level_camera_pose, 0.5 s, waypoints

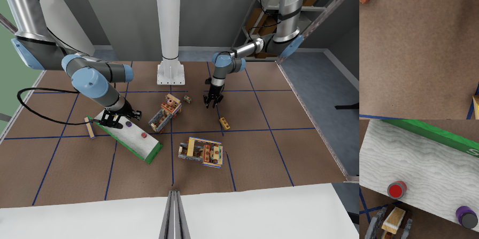R -223 553 260, 7 99 10, -98 5 20, 46. L 255 672 418, 0 92 -39, 99 6 13, 46. Camera 809, 4 91 42, 100 -5 0
R444638315507599510402505520046 L564668354500592461599506513046

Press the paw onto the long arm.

R398642310504600505401505487046 L595682343509596475593501537046
